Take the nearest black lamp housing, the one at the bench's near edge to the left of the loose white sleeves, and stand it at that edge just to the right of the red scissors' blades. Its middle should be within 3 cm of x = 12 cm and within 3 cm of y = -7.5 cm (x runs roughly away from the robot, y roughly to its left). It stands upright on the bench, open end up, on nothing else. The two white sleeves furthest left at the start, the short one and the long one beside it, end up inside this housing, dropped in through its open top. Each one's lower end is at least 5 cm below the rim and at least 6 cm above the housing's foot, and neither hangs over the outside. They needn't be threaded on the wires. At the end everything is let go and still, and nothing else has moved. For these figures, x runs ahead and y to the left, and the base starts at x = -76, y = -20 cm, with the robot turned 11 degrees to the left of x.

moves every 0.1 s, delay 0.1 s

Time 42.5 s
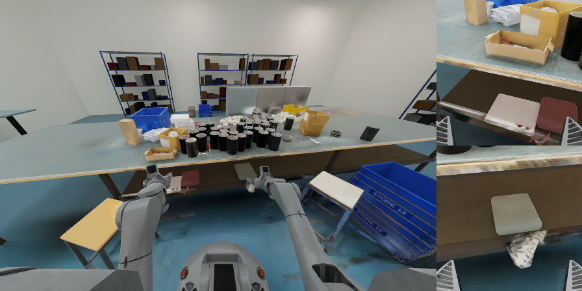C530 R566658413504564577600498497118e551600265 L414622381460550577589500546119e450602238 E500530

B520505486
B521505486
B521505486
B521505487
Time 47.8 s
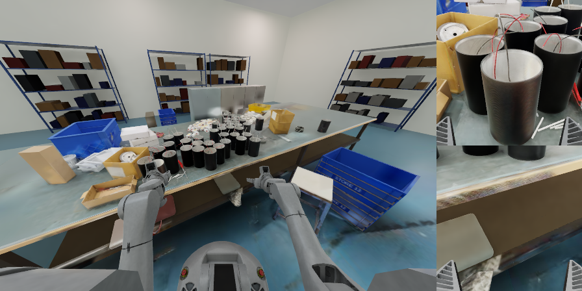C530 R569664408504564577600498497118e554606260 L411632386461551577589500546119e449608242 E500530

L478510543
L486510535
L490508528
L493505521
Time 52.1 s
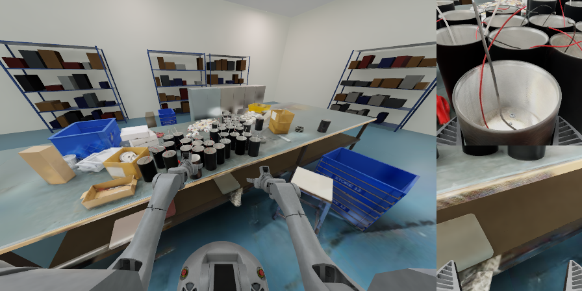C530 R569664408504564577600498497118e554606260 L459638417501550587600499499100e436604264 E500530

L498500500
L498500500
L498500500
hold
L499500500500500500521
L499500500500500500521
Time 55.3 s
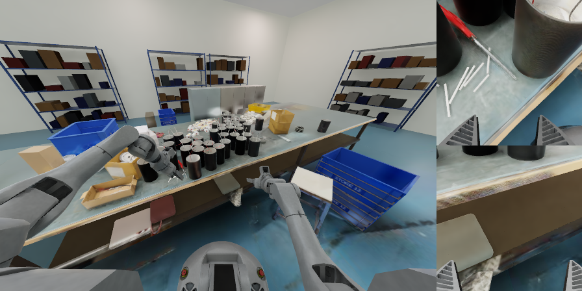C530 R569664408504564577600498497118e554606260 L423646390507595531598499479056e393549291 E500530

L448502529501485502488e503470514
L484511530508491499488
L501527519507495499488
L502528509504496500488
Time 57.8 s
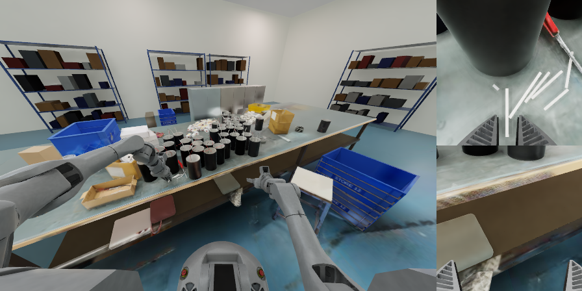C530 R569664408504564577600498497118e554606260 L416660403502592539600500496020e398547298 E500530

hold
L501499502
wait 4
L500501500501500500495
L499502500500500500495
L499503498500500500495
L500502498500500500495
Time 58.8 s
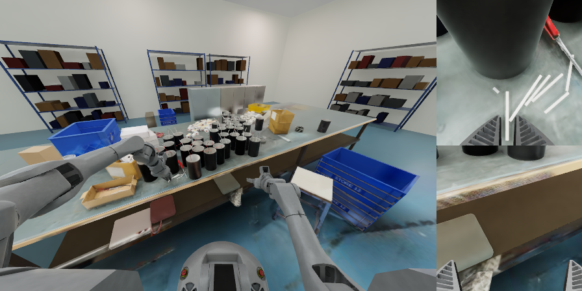C530 R569664408504564577600498497118e554606260 L415661403502592540600500496011e398547298 E500530

L500502498
L500502499
L500501499500500500495
L500501499500500500495
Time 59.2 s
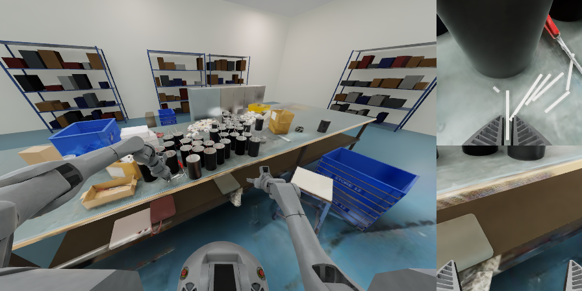C530 R569664408504564577600498497118e554606260 L415661403502592540600500496001e398547298 E500530

L500502499
L500502499
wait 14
L500493499
L500486498
L503477498499504500500
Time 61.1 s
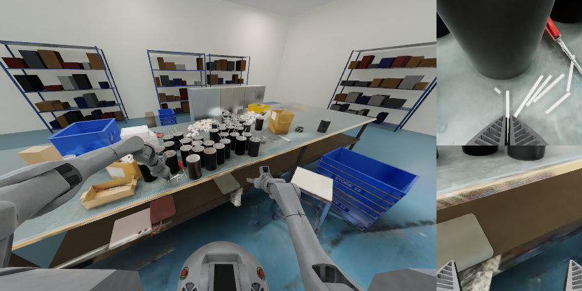C530 R569664408504564577600498497118e554606260 L415659403501592540600500496001e397546298 E500530

L505471500500507500500
L507460503501515500500
L509453503500522500500
L510444506501523500500
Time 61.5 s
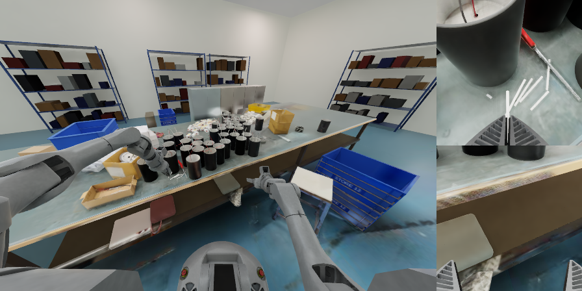C530 R569664408504564577600498497118e554606260 L419644403512592538596500471001e395536298 E500530

L512440508502523499500
L512441508502524499500
L513439512503524499500
L520448515503524499500
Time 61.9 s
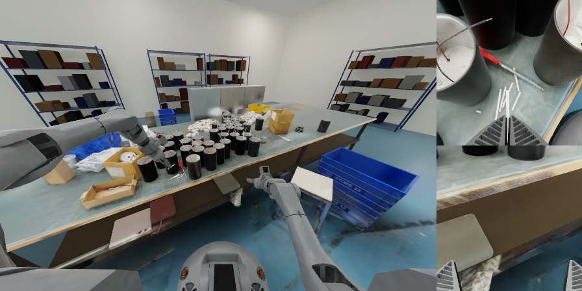C530 R569664408504564577600498497118e554606260 L424625404525592531580499439001e397525301 E500530

L523459516503523499500
L530474516503524499500
L532484516503525499500
L534491514502524499500
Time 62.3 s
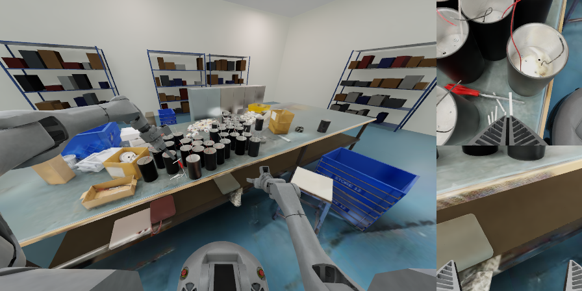C530 R569664408504564577600498497118e554606260 L435617409536591522554499416000e405519308 E500530

L534495514502523499500
L535498514501515500500
L535500514501506500500
L531504512
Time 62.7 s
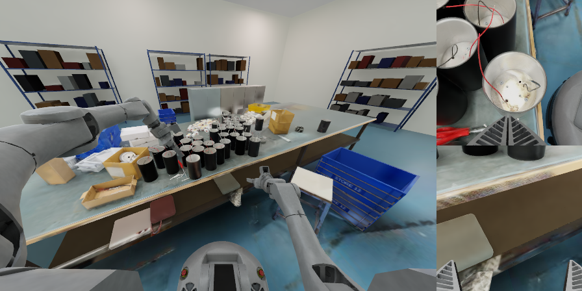C530 R569664408504564577600498497118e554606260 L447617413539590517539500408000e416519316 E500530

L526507512e529500514
L517512507e524502511
L511508508
L505510505
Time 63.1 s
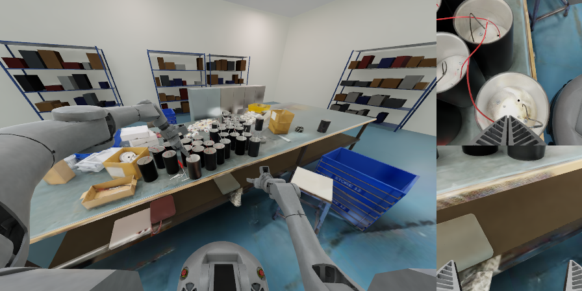C530 R569664408504564577600498497118e554606260 L454622416539591517539501408000e424521320 E500530

L505513502
L504508501
L503502500
L502499501
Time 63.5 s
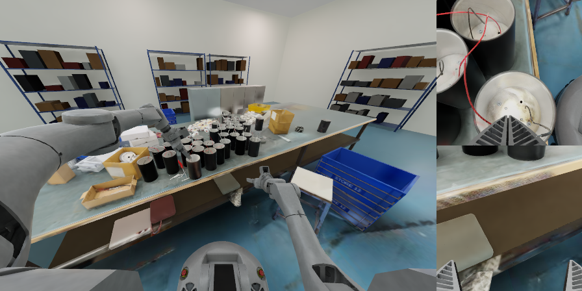C530 R569664408504564577600498497118e554606260 L454625417539591517538501408000e426522320 E500530

L502498501e504501501
L502498501
L502496503
L502498502
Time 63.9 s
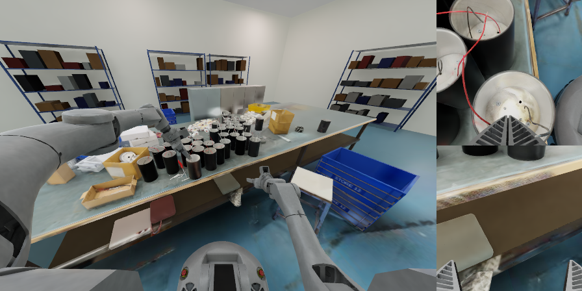C530 R569664408504564577600498497118e554606260 L454625416539591517539500408000e426522320 E500530

L501498501
hold
hold
hold
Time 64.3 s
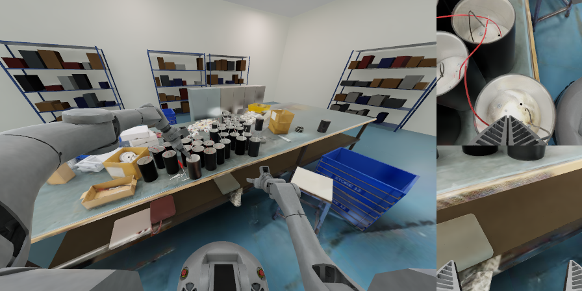C530 R569664408504564577600498497118e554606260 L455625417539590517539500408000e425521320 E500530

hold
L497493498500500500509
L494485497500500500509
L482476493499500500518e485485492
L474470489499500500514e479481489
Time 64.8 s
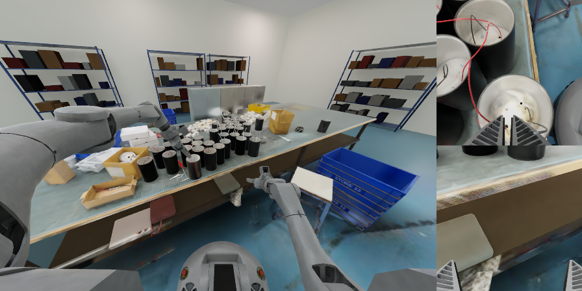C530 R569664408504564577600498497118e554606260 L451618415540590516538500407016e420518317 E500530

L459480483500499500507
L449491477
L460522477499495501500
L479545480499492501500
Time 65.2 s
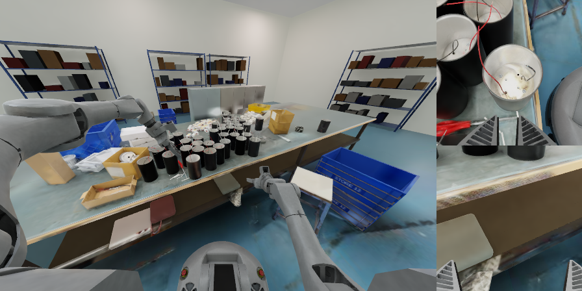C530 R569664408504564577600498497118e554606260 L436616409539590519540502408019e410517312 E500530

L493561478498491501500
L496565479498490501500
L500557483497492501500
L501550486497493501500
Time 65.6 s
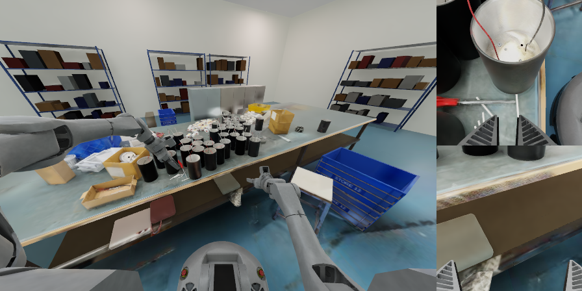C530 R569664408504564577600498497118e554606260 L435639403535591522551501414019e404524308 E500530

L506542494498496500500
L509539496
L509528501
L508520501
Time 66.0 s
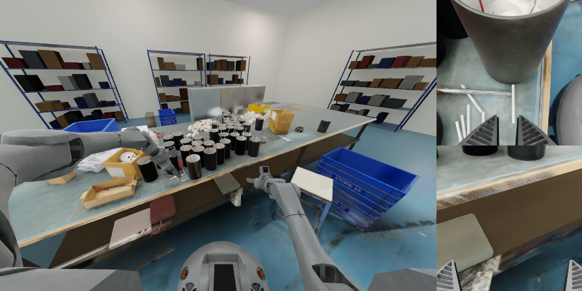C530 R569664408504564577600498497118e554606260 L437653403534591522554500416019e406531310 E500530

L505510500
L503504499
L501501499
L501502499
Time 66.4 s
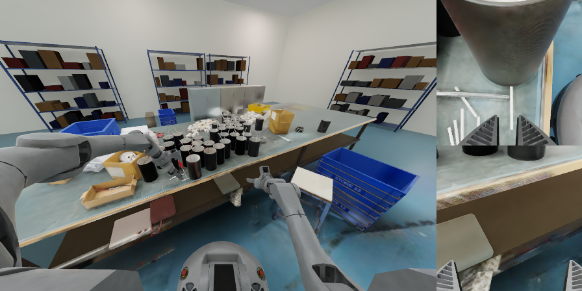C530 R569664408504564577600498497118e554606260 L438656403534591522554500416019e408533311 E500530

L500502499
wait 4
L504504501
L508508502
L508509502
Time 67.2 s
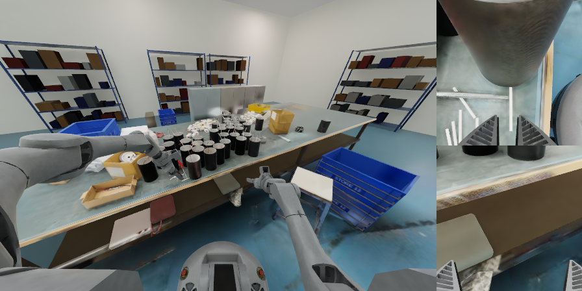C530 R569664408504564577600498497118e554606260 L440658403535591522554500416019e409534312 E500530

L506508502
L503506502
L502505501
L501503501
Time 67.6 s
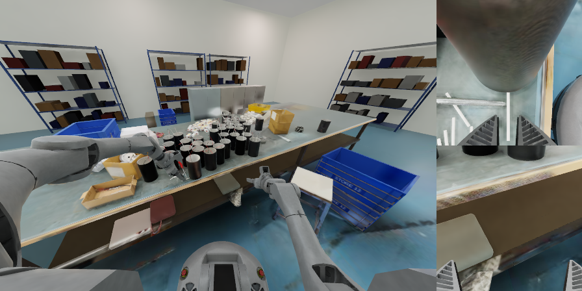C530 R569664408504564577600498497118e554606260 L441660404535591522554500416019e411535313 E500530

L501502501
hold
hold
hold
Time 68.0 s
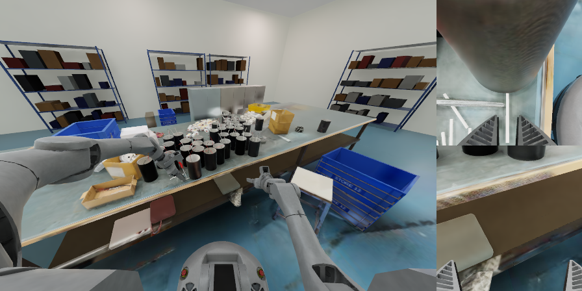C530 R569664408504564577600498497118e554606260 L441660404535591522554500416018e411536313 E500530

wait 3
L500501500501500500495
L500501500500500500495
L500501498500500500495
L500502499500500500495
L499502499
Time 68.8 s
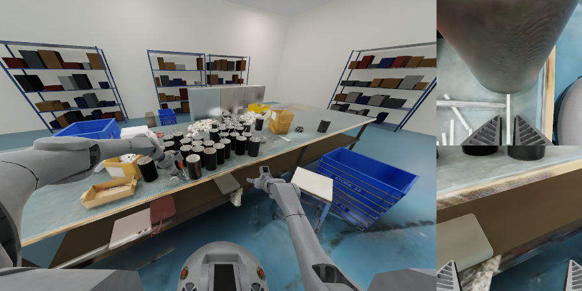C530 R569664408504564577600498497118e554606260 L442661404535591522554500416010e411536313 E500530

L499502500
L499502499500500500495
L499502499500500500495
hold
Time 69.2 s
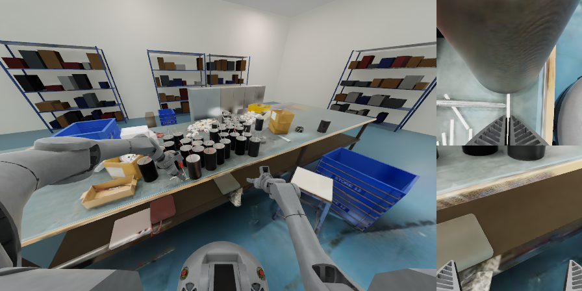C530 R569664408504564577600498497118e554606260 L442661404535591523554500416002e411536313 E500530

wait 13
L497497497
L494492496
L492490496
L491489497
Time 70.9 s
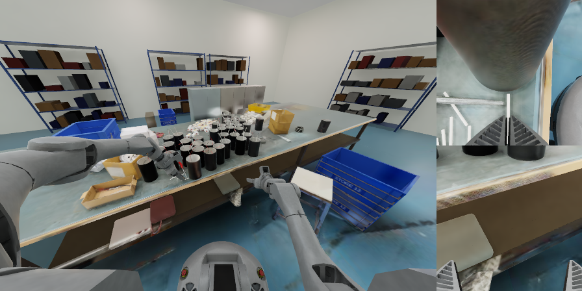C530 R569664408504564577600498497118e554606260 L440658403535591523554500416002e409535311 E500530

L494493498
L496497499
L498499499
L499499499
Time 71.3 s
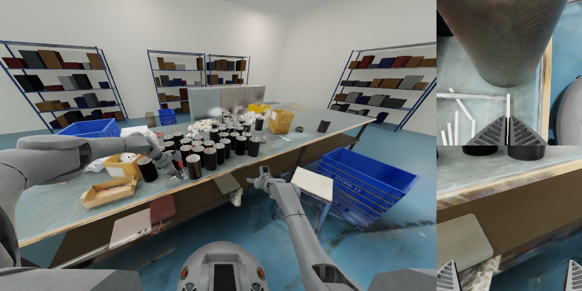C530 R569664408504564577600498497118e554606260 L439657402535591523554500416002e408534311 E500530

hold
L498499499
hold
hold
hold
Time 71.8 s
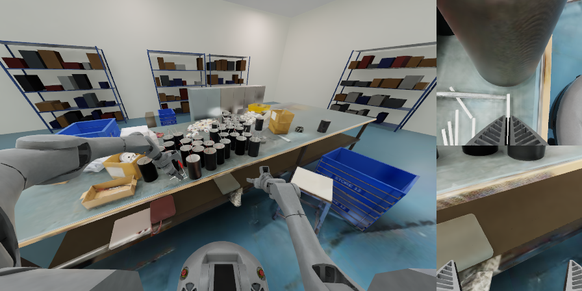C530 R569664408504564577600498497118e554606260 L439657402535591523554500416002e407533310 E500530

hold
L499492501500501500500
L498484503500502500500
L495468506501504501500
L493456508501505500500
L493449511501506500500
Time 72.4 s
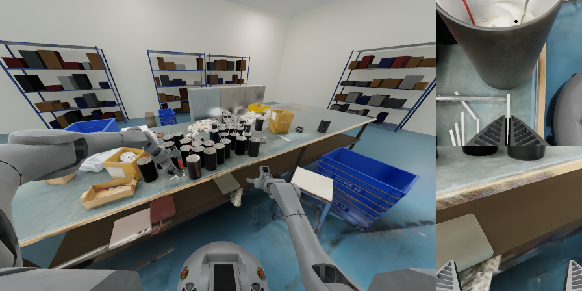C530 R569664408504564577600498497118e554606260 L438644403537591519549499413002e407527310 E500530

L492448512502506500500
L495447513502506500500
L494448512502506500500
L501454514502506500500
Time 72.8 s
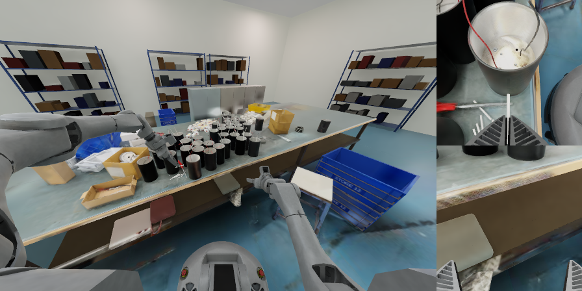C530 R569664408504564577600498497118e554606260 L436626406538591517543499410002e409520311 E500530

L507459515502505500500
L520477516501504500500
L530492517
L535500516
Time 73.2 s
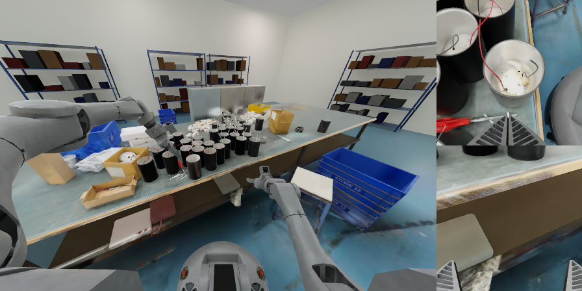C530 R569664408504564577600498497118e554606260 L444615413539590516538500408000e417516316 E500530

L535504514
L529508512
L524511509
L515515506
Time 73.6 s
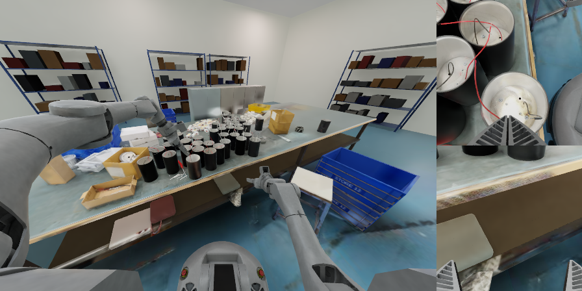C530 R569664408504564577600498497118e554606260 L453618416539591516538500408000e425518320 E500530

L508518503
L505517502
L505515502
L504509502
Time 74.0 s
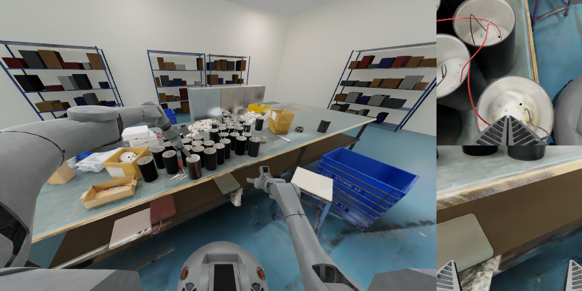C530 R569664408504564577600498497118e554606260 L455624417539591516538500408000e429521321 E500530

L503504501
L502501501
L502501501
hold
